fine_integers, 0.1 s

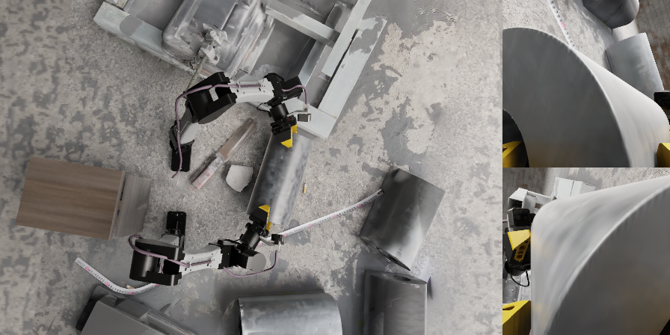R 334 -57 129, 49 83 -27, 15 -39 -91, 65. L 405 194 128, 44 -86 -25, -28 -39 88, 72. Camera 276 -10 1188, -1 10 -100, 100 5 0
33381,-5709,12865,-18788,1866,-6023,6461,40495,19418,12827,18680,288,6423,7159

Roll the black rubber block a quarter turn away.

33461,-5485,12850,-18899,1610,-6208,5001,40331,18793,13341,18818,622,5952,6195
